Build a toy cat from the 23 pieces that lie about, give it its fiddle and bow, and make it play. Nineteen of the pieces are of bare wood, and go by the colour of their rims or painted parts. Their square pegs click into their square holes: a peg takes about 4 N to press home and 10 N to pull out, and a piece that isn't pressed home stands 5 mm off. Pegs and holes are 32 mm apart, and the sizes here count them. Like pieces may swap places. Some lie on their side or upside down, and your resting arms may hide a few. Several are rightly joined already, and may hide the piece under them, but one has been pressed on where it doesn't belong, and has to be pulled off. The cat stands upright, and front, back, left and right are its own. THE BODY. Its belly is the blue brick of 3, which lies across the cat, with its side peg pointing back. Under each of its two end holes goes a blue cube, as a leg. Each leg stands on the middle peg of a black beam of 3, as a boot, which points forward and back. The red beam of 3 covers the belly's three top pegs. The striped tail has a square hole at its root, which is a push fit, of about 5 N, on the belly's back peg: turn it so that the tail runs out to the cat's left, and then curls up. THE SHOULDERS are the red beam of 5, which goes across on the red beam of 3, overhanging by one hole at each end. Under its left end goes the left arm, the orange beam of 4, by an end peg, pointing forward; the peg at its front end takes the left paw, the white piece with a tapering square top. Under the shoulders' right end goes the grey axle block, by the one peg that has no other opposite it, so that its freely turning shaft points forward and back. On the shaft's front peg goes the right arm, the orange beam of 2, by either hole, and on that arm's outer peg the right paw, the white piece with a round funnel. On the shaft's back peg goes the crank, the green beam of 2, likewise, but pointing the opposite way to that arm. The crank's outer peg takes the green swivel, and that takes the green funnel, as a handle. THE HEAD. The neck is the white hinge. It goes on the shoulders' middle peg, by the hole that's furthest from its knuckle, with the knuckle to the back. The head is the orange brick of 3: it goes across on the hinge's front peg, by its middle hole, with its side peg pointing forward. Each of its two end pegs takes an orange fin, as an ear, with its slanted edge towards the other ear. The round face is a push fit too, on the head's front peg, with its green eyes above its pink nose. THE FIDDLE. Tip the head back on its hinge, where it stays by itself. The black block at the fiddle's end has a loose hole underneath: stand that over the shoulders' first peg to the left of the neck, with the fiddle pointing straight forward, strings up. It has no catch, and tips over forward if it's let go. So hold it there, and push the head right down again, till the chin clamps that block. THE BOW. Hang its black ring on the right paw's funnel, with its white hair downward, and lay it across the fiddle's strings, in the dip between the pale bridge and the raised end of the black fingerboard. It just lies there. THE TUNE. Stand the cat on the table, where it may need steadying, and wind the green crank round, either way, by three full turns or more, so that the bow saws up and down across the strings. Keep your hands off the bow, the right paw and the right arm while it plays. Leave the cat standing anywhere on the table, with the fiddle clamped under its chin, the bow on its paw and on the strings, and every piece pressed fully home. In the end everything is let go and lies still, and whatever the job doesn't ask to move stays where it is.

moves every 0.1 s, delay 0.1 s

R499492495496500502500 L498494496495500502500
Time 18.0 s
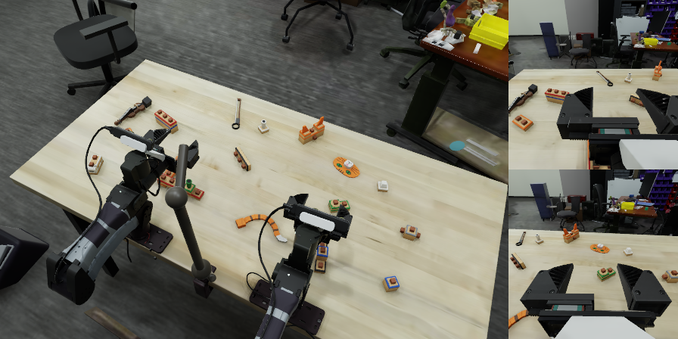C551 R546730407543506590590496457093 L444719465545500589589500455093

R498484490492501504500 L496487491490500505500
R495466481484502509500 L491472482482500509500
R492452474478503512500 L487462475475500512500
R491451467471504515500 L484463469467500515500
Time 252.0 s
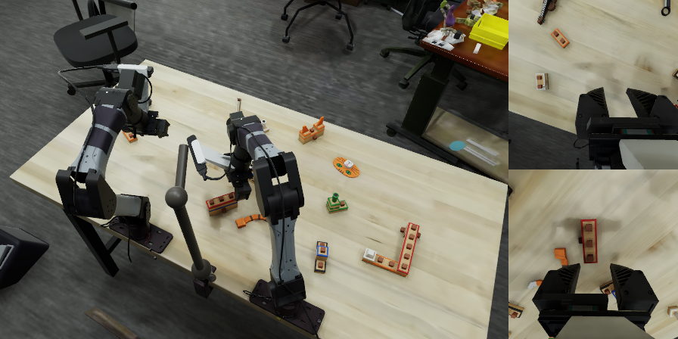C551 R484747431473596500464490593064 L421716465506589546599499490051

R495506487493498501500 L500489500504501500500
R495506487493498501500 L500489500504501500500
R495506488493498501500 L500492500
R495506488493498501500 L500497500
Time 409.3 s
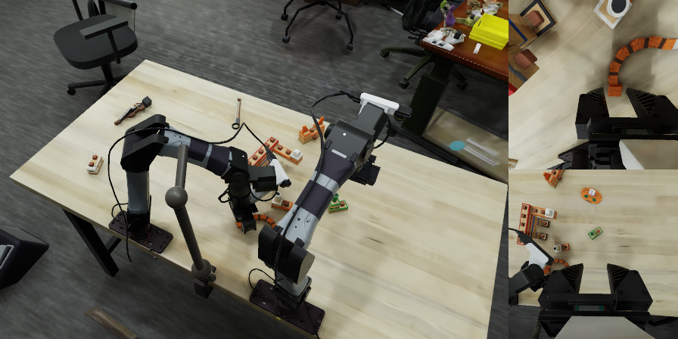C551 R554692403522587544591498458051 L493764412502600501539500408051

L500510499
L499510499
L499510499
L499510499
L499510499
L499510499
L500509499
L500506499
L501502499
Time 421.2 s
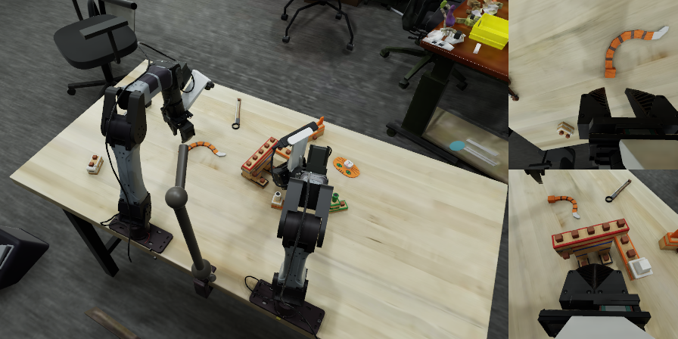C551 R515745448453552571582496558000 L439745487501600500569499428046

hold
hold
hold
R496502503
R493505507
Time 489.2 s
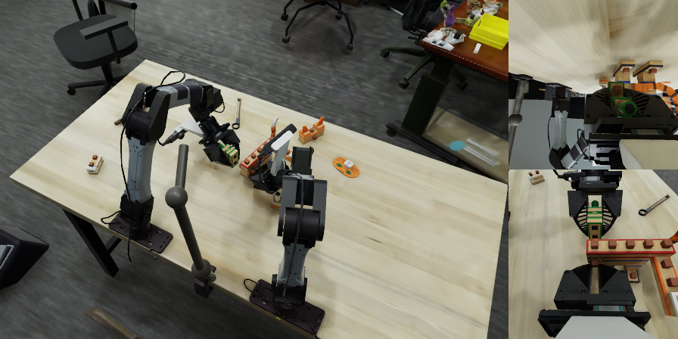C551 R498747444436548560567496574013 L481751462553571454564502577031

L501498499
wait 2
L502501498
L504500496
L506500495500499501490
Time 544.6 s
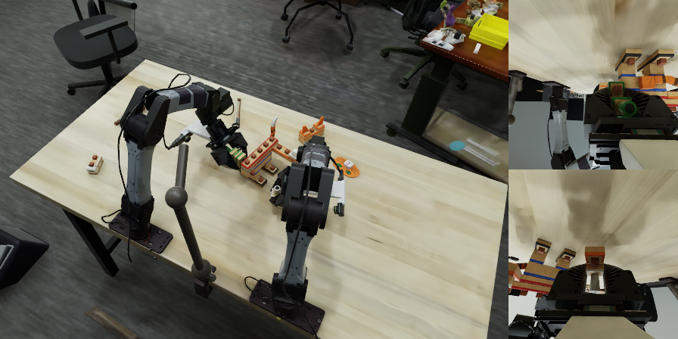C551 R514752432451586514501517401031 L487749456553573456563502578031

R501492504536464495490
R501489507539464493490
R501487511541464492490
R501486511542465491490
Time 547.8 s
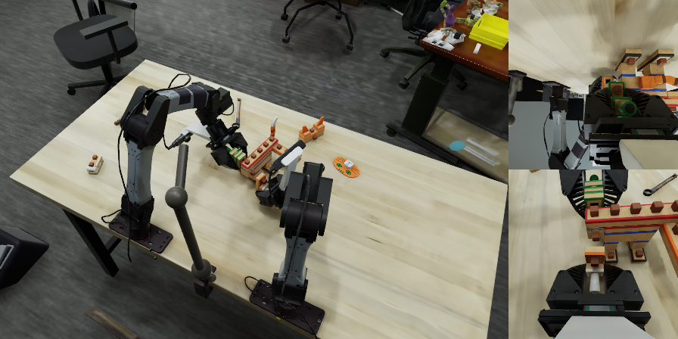C551 R505757437435548559567500574031 L487749456553573456563502578031

R502495505504501499490
R502495505504501499490
R502495505504501499490
R502496504503501499490
R501497502
R501498500
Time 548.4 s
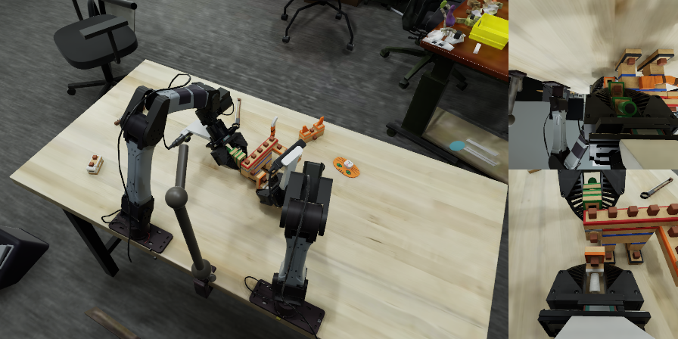C551 R505757438436547560568498574031 L487749456553573456563502578031

hold
hold
hold
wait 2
R500497501
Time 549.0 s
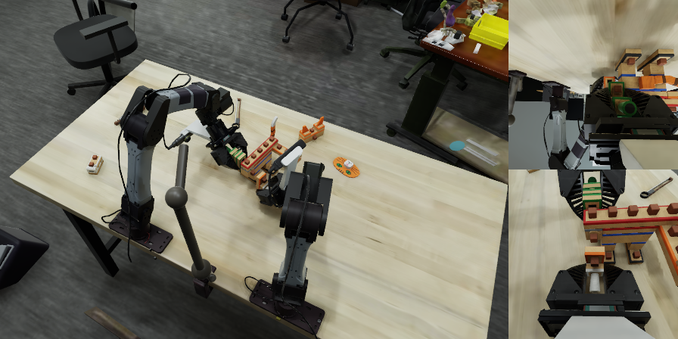C551 R505757438436548560568498574031 L487749456553573456563502578031

R500497501
R500497501
R500497501
R500497501
R500497501
R500497500
R500497500
R499497502502499500490
R498497504
R497497506502498501490
R496497507502498502490
R496498508502498502490
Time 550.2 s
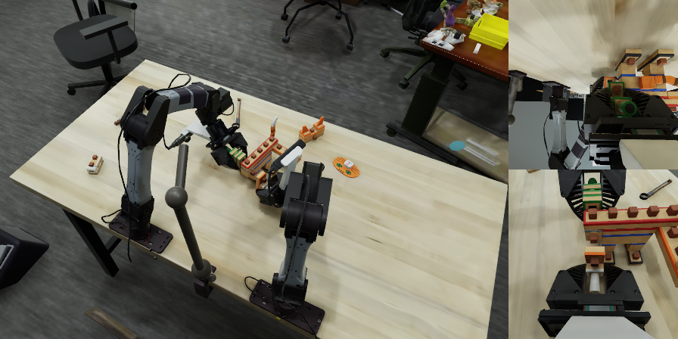C551 R505757439436547561567497574031 L487749456553573456563502578031

R495498509502497503490
R495497510503497503490
R494495511503497503490
R495493509503497503490
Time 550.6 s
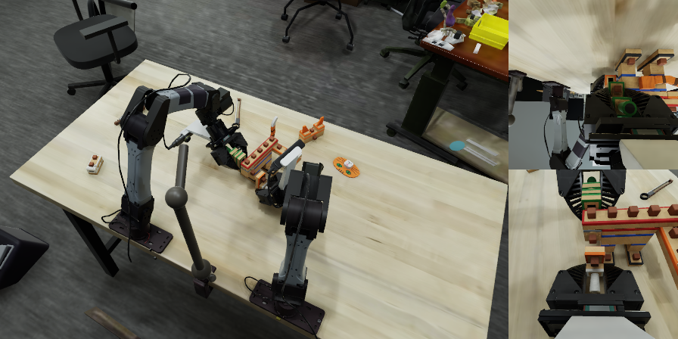C551 R504758440436547561567497574031 L487749456553573456563502578031

R495493508503497503490
R496493506502497503490
R496495505501497503490
R497495505501497503490
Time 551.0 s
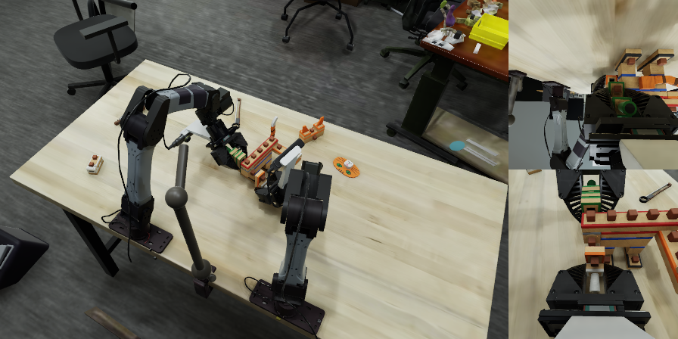C551 R504757441435545561567496574031 L487749456553573456563502578031

R497496504501498503490
R497496503501498503490
R497496503501498502490
R497497503501498502490
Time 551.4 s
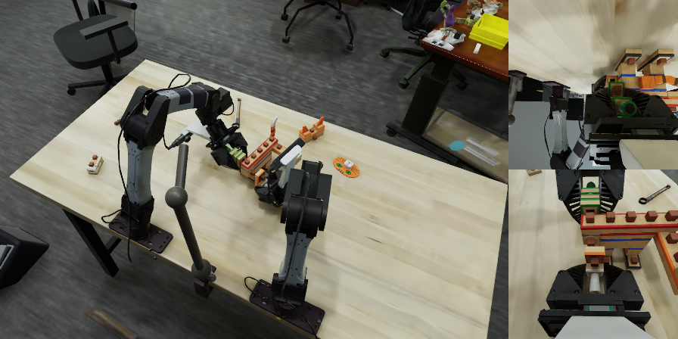C551 R504757441435545561567496574031 L487749456553573456563502578031

R497497502500498502490
R497497502500498502490
R497497502500498502490
R497497502500498502490
R497497502500498502490
R497497502500498502490
R497499501
R498501499
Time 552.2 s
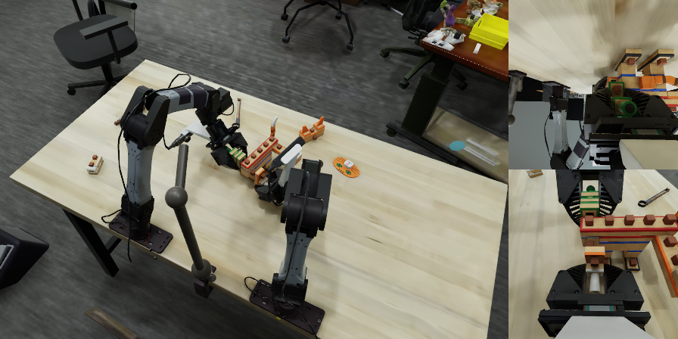C551 R504756442434543561566495575031 L487749456553573456563502578031

R499502499
hold
hold
hold
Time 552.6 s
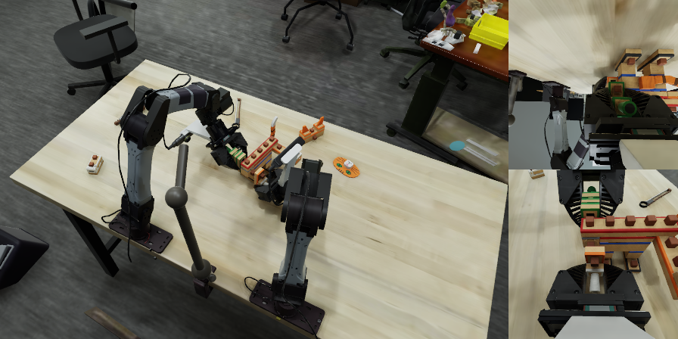C551 R503756442433543560565497575031 L487749456553573456563502578031

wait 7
R496500499500499500490
R493500498500498500490
R490500497500497500490
R490500497500497500490
R493500498
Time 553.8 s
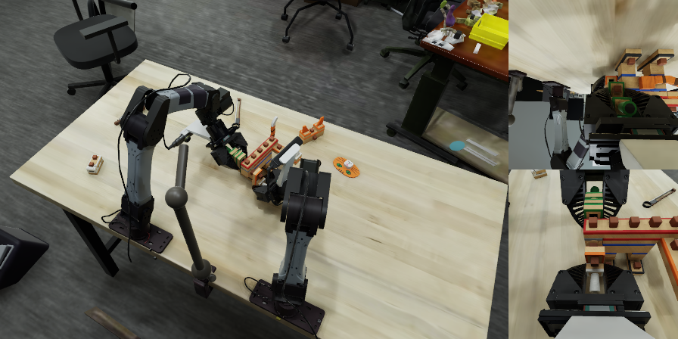C551 R501756442431543558564497577031 L487749456553573456563502578031

R496500499
R497500499
R497499499
R497499499
R497500499
R497499499
R497499500
R497499499
R497499500
R497499500
R497499500
R498499500
R497499500
R498499500
R498499500
R497499500
R498499500
R498499500
R498499500
R497499500
R498499500
R498499500
R498499500
R498499500
R501501502501501499490
R504503503500502498490
R506505504500503498490
R507506504500503497490
R508507505499504497490
R509506506500504496490
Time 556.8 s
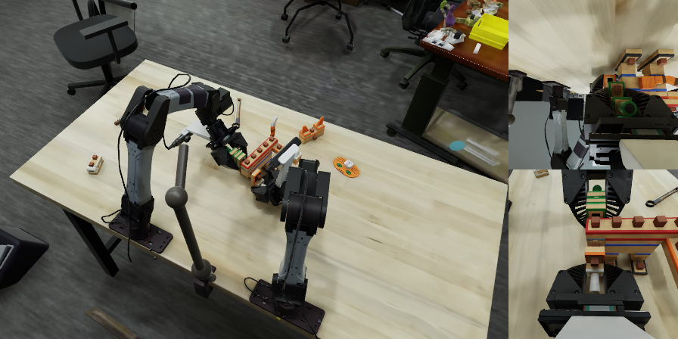C551 R501757441431544558564498577031 L487749456553573456563502578031

R510506506500505496490
R510505506500505496490
R509504506500504496490
R508503505500503497490
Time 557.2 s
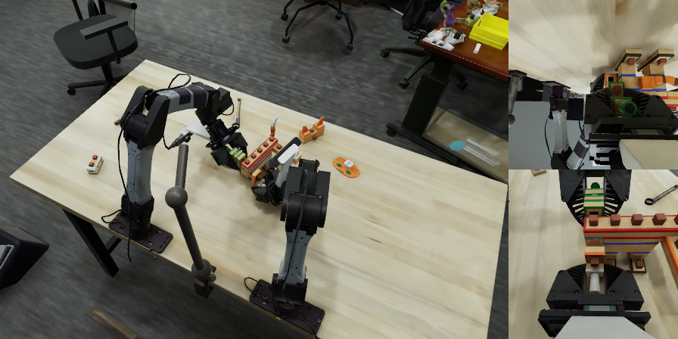C551 R501758442433545558564497576031 L487749456553573456563502578031

R502498503502501499490
R496494500503498501490
R496494501503498501490
R497495501503498501490
R497495501503498501490
R497495501503498501490
R497495501503498501490
R497495501503498501490
R497495501503498501490
R497495501503498501490
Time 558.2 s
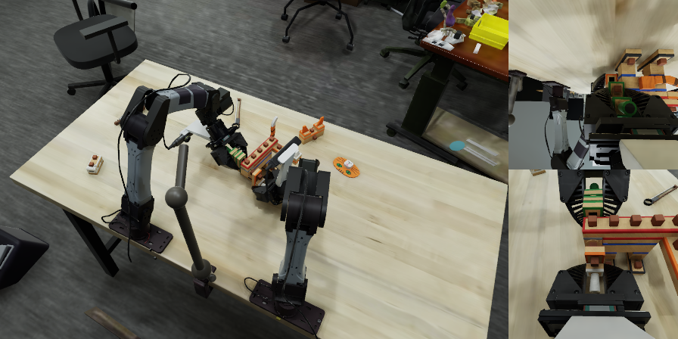C551 R501757442433545558564497576031 L487749456553573456563502578031

R498495501
R498496501
R499496501
R500498501
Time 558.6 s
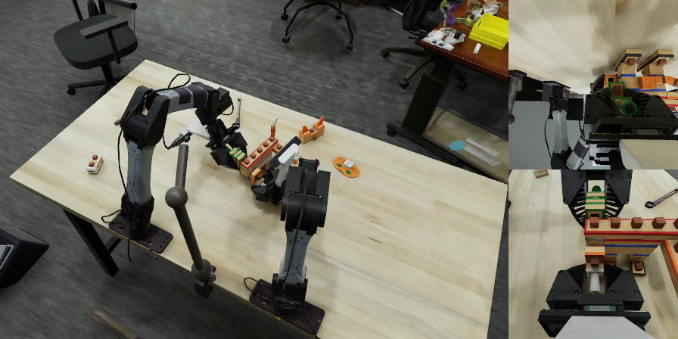C551 R500757442431543558563497578031 L487749457553573456563502578031

R502499502
R502499502
R502498502
R503498501
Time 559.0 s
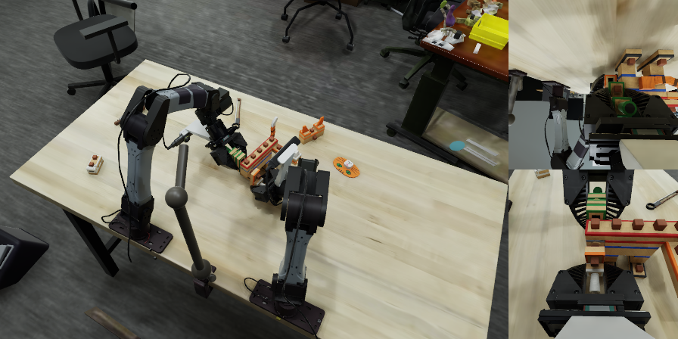C551 R500757442430543558563497578031 L487749456552573455563503578031

R503499501
R503499501
R503499501
R503498501
R503498501
R503499501
R503499501
R503499501
R503499501
R499496503502501500490 L504497497499501498490
R496494504503501500490 L508495494498501496490
R492492505504501501490 L511491490496502494490
R489489506506501501490 L514489487494502493490
R486486507508499501490 L518485481492503491490
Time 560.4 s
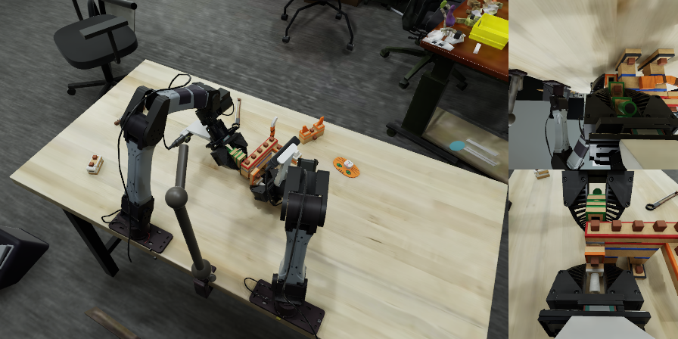C551 R499757442431542559563496577031 L487749456552572455563503578031

R485482508509497501490 L523481477490503488490
R484479508510496501490 L526477473488503487490
R482476509511495501490 L529474469487504485490
R483476509509495499490 L528474469487504485490
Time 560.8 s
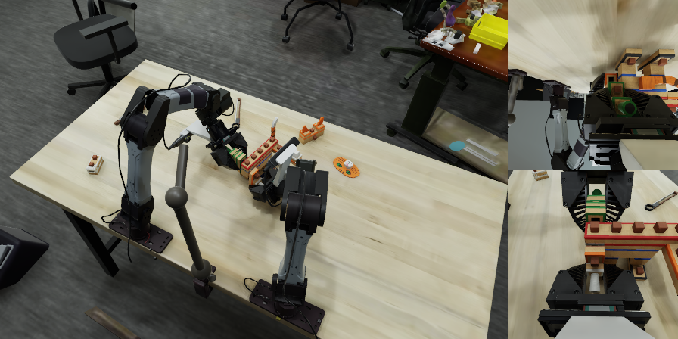C551 R499757443431542559564497577031 L487749456552572455563503578031

R484476509508495496490 L528474470487504485490
R484476508508495496490 L528474470487504485490
R484476508508495497490 L528474470487504485490
R482477508512494503490 L528474470487504485490
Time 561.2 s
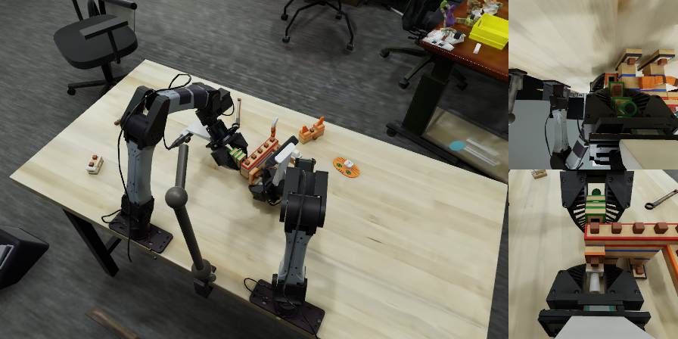C551 R499757443433544559564497576031 L487749456552572455563503578031

R481478508517493508490 L528474470487504485490
R480477508517493508490 L528474470487504485490
R481476508516493507490 L528474470487504485490
R483475506512495502490 L528474469487504485490
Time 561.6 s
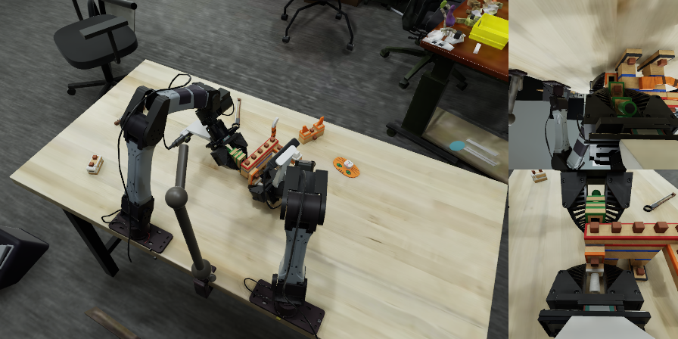C551 R498757443431540561565496576031 L487749456552572455563503578031

R484474506509498499490 L528474469486504485490
R484475507509493498490 L528474469486504485490
R485476507509489498490 L528474469486504485490
R484476507510490499490 L528474469486504485490
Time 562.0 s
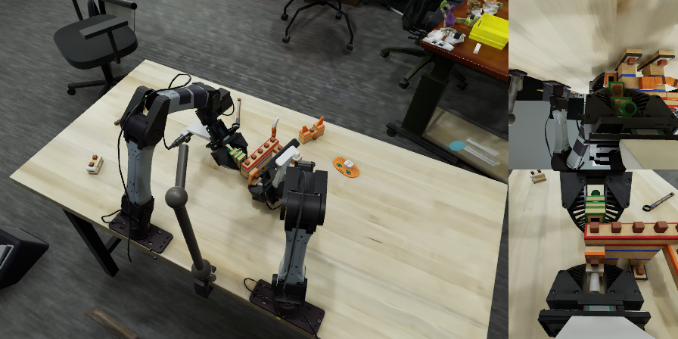C551 R498757443432541561565496576031 L487749456552573455563503578031

R484476506510493500490 L528474469486504485490
R483475506510494501490 L528473468486504485490
R483476506510494501490 L528474468486504485490
R484476506510494501490 L528474468486504485490
R484476506510494501490 L528473469486504485490
R484476506510494501490 L528474468486504485490
R484476506510494501490 L528474468486504485490
R484476506510494501490 L528473468486504485490
R484476506510494501490 L528473469486504485490
R484476506510494501490 L528474468486504485490
R484475506510494501490 L528474468486504485490
R489483504507497501490 L519482479491503489490
R495490503504499500490 L510490490495501494490
R498494501502500499490 L504495497498501497490
R501499500500502499490 L499500503501500500490
R503501499499502499490 L496502505502499501490
R504502498498503499490 L494504508503499503490
R505504498498503499490 L492505510504499504490
R506505497497504499490 L490506512504499504490
R506505497497504499490 L491506511504499504490
R506505497497504499490 L492506510504499504490
R506505497497504499490 L492506510504499504490
R506505497497504498490 L492506510504499504490
R506505497497503498490 L492506510504499504490
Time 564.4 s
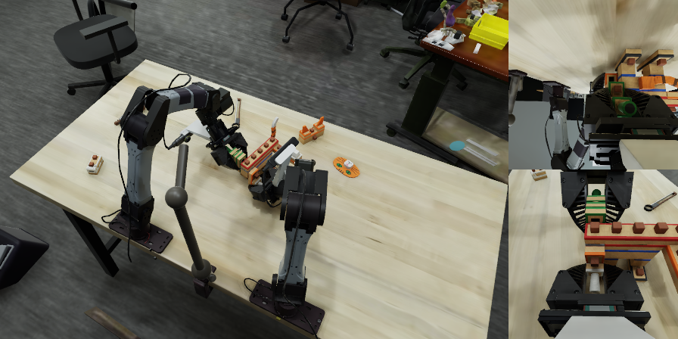C551 R499757443432542560564496576031 L487749456552573455563502578031

R506505497497503498490 L492506510504499504490
R506505497497503499490 L492506509504499504490
R506505497497503499490 L492505509504499504490
R505505497497503499490 L493505509504499504490
R505505497497503499490 L493505509504499504490
R505505497497503499490 L493505509504499504490
R506505497497503498490 L493505509504499504490
R505505497497503498490 L493505509504499504490
R506505497497503499490 L493505509504499503490
R506505497497503499490 L493505509504499503490
R506505497497503499490 L493505509504499503490
R505505497497503499490 L493505509504499504490
R505505497497503498490 L493505509504499504490
R504505497497503499490 L493505509504499503490
R504505497497503499490 L493505509504499503490
R505505497497503499490 L493505508504499504490
R505505497497503498490 L493505508504499504490
R504505497497503498490 L493505509504499503490
R504505497497503499490 L493505508504500503490
R505505497497503499490 L493505508504500503490
R504503498498503499490 L496503505502500502490
R501501499499502499490 L499501502501500501490
R500499499500501499490 L501500500500500500490
R500498500 L503498498499501499490
R500498500501501499521 L503498498500501499521
R500498500501501499521 L503498498500500499521
R500498500500501499519 L502498498499500499519
L506493494496500496500
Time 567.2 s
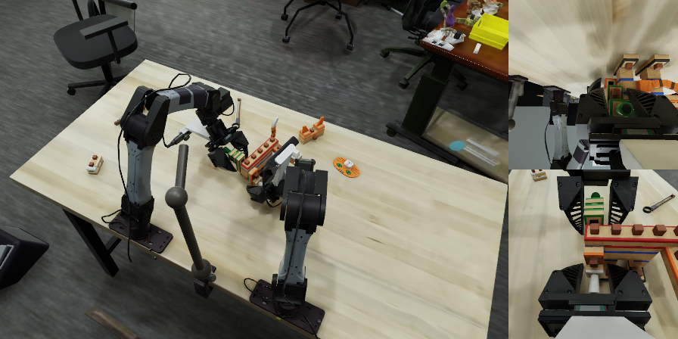C551 R498756444432541561564495576050 L486751458549576458563501577050

R500502498 L507491491495500495500
R501502498 L509490490494500494500
R506495494 L506481492493500494500
R511488490 L502472494493499494500
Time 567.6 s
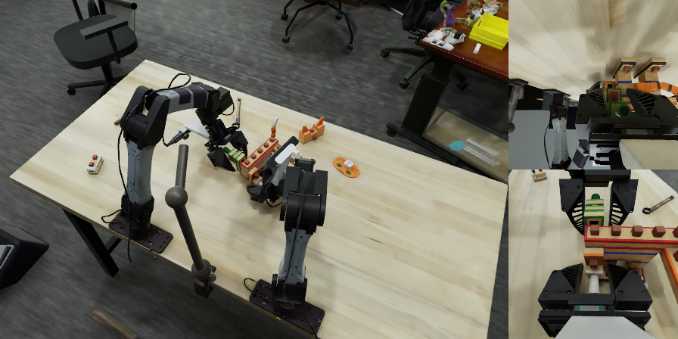C551 R498756444432541561564494576050 L485751459548578460563501577051

R521474482495503501500 L495453500492497496500
R529466476492505503500 L490439503491495497500
R537457470482510510500 L478435500500501496500
R538452466474513515500 L467442493508507495500
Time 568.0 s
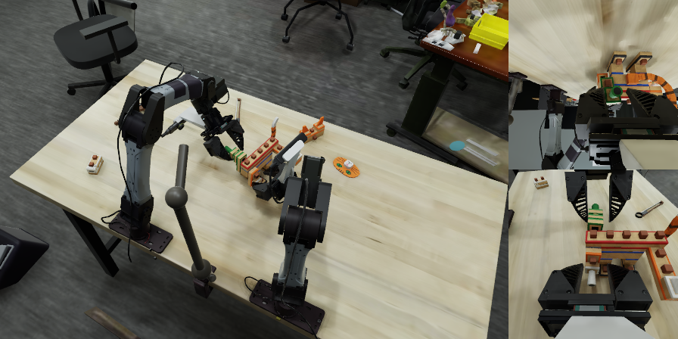C551 R505745440433539563567495574050 L481741465550579463560499580051

R538457477466519518500 L462454484515514495500
R535466487461523520500 L466457483521518493500
R532482509458528519500 L473464484521520493500
R533495526458533517500 L478473484519520494500
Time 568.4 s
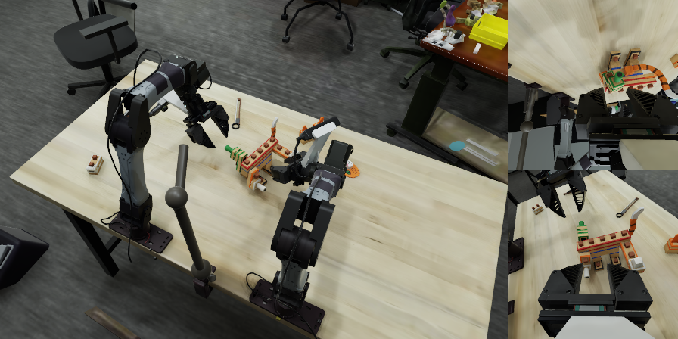C551 R519723439440543568580521557050 L467728468546586477569482570051

R537508538458538515500 L484480486514517495500
R539516542460541514500 L489483486511515495500
R540518543463543513509 L497485487507511494500
R542518544466545513509 L504487486503507494500
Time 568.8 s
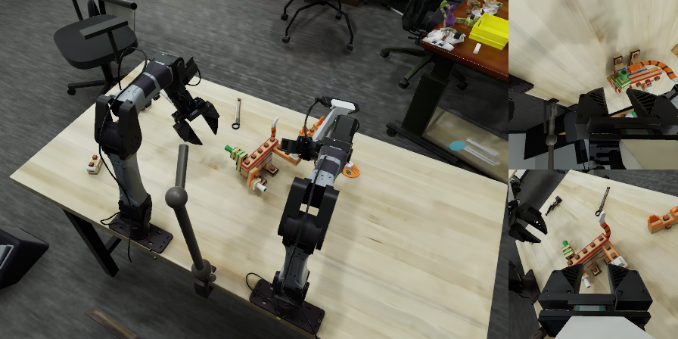C551 R527719454455557569587546519054 L460725468541590485578474557051

R544519544470546512510 L508488486500505493500
R545521543472547512505 L510488487498503492500
R547529545475548513509 L511487487498503492500
R549535547477549513507 L511487486498502492500
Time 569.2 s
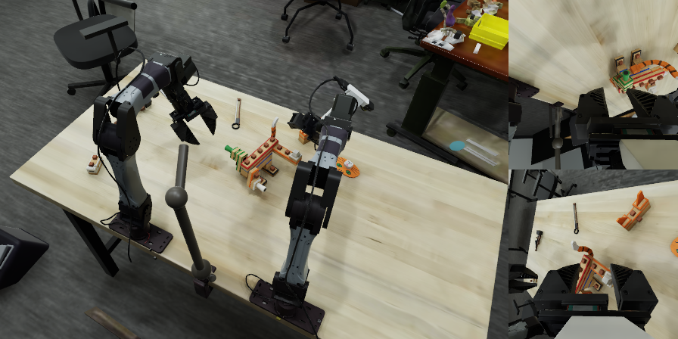C551 R537720471474568569578557474066 L460726468540590485580474554051

R547547544480544511507 L511487486497502492500
R544554540483539509500 L511487486497502492500
R538554532487531506500 L511487487497502492500
R533549528491525503500 L512487487497502492500
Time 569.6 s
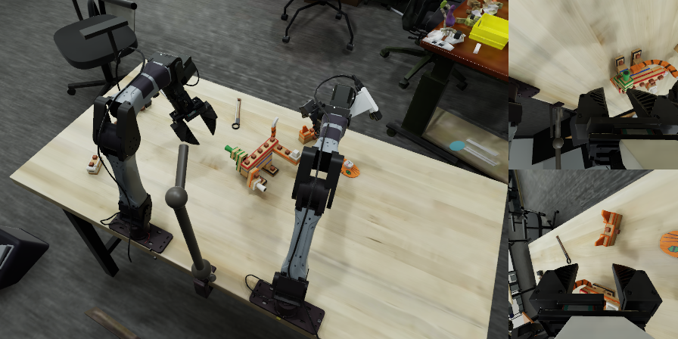C551 R546731485486575565559559444072 L459726468540590485580474554051

R526536524495518500500 L512487487498502492500
R521527523497513498500 L512487487498502492500
R516519519499509497500 L512487487498502492500
R513517516499507496500 L512487487497502492500
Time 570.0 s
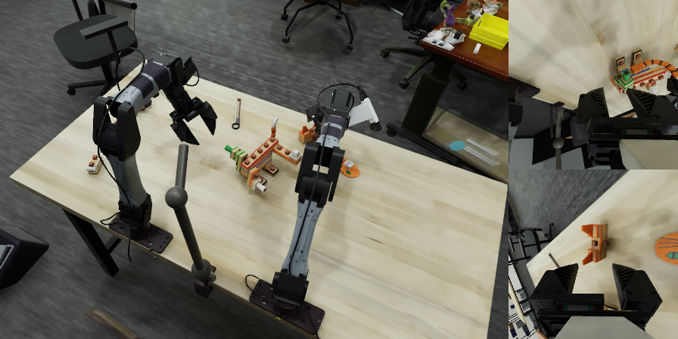C551 R551742493491578562547558433072 L459726468540591485580474554051

R511517511498506496500 L512487487497502492500
R510517510498505496500 L511487488497501492500
R510514507498505495500 L512487489498501492500
R511512504498504495500 L512487489498501491500
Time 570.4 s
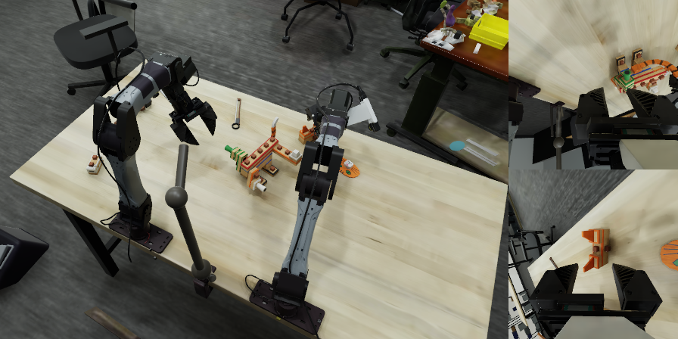C551 R551744495492578562546558433072 L459726467540591485580474554051

R511510503498504495500 L512487489498502492500
R511510502498504496500 L512488489498502492500
R511510502497504496500 L512488489497502492500
R511510502497504496500 L512488489497501492500
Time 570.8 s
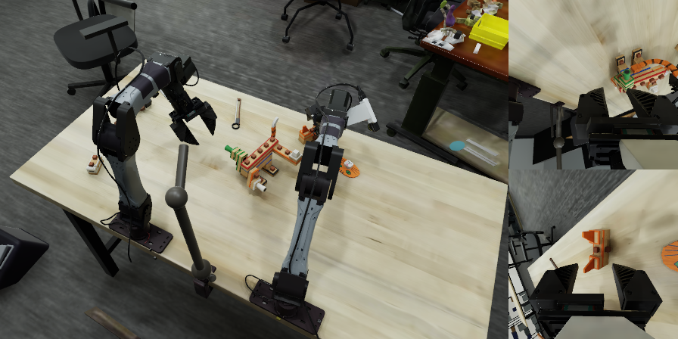C551 R550744496492578563546559433072 L459725467540591485580474554051

R511511502497504496500 L512488489497501492500
R510512500497504496500 L513488490498501492500
R510514499496504496500 L513488490498501492500
R510514499496504496500 L513488490498501492500
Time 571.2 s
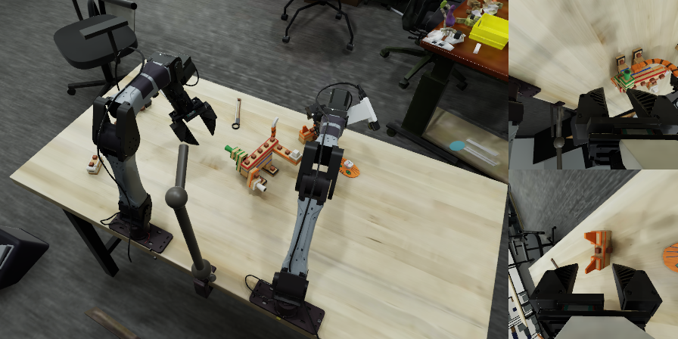C551 R551744497492577563546559434072 L459725467540591485580474554051

R510514499496504496500 L512488490497501492500
R510514499496504496500 L512488490498501492500
R510514499496504496500 L510489491498501492500
R509512499497504497500 L510490492498501493500
R506508499498503497500 L510491492497501493500
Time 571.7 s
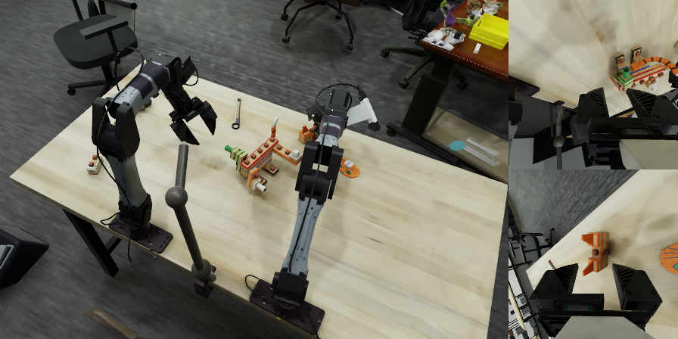C551 R552747497495579562546557431072 L460724467541590485580472554051

R503502499 L510492492497501494500
R502501500 L509492492497501494500
L509493492498501494500
L509492493498501494500
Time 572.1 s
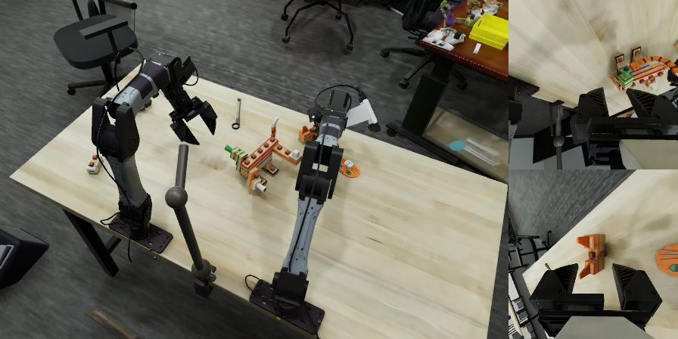C551 R553747497497579561546556431072 L460724467541590485580472554051

L510492493498501494500
L509492493498501494500
L509492493498501494500
L509492493498501494500
L509492493498501494500
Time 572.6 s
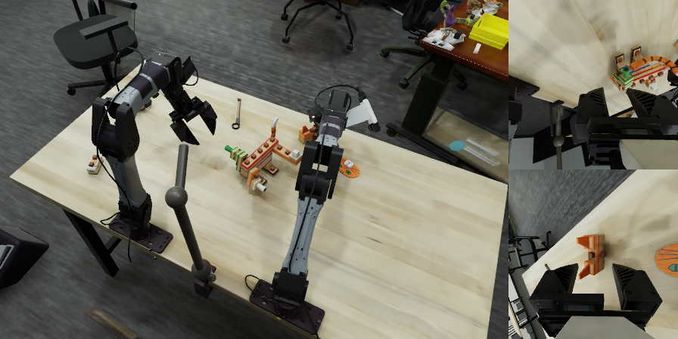C551 R553747497498579561546555430072 L460724467541590485580472554051

L510492493498501494500
L508493494498501495500
L507494494498501495500
L506494494498500495500
